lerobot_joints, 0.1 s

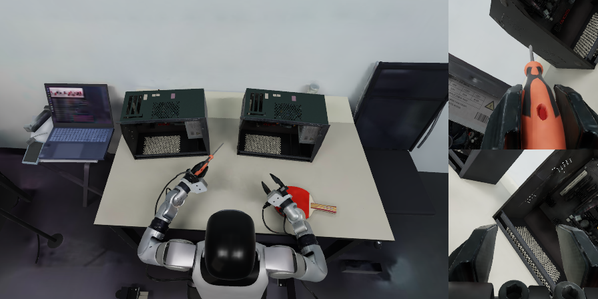R joints -10 -45 14 2 5 -22 9, 336 -141 125, 83 56 0, 42 -62 66, 43. L joints -17 45 -11 -12 8 -5 -14, 359 112 170, 83 -55 0, -31 -47 -83, 22. Camera -165 13 1047, 57 2 -82, 6 -100 1
{"right_j1.pos": -10.0, "right_j2.pos": -45.3, "right_j3.pos": 13.7, "right_j4.pos": 1.8, "right_j5.pos": 5.5, "right_j6.pos": -22.3, "right_j7.pos": 9.4, "right_grip.pos": 54, "left_j1.pos": -17.2, "left_j2.pos": 45.0, "left_j3.pos": -10.8, "left_j4.pos": -12.0, "left_j5.pos": 8.1, "left_j6.pos": -5.4, "left_j7.pos": -13.8, "left_grip.pos": 28}

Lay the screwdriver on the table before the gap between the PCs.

{"right_j1.pos": -7.6, "right_j2.pos": -45.7, "right_j3.pos": 12.2, "right_j4.pos": 1.8, "right_j5.pos": 12.1, "right_j6.pos": -20.0, "right_j7.pos": 11.2, "right_grip.pos": 56, "left_j1.pos": -12.6, "left_j2.pos": 41.0, "left_j3.pos": -3.9, "left_j4.pos": -18.4, "left_j5.pos": -6.5, "left_j6.pos": 5.1, "left_j7.pos": -15.0, "left_grip.pos": 0}
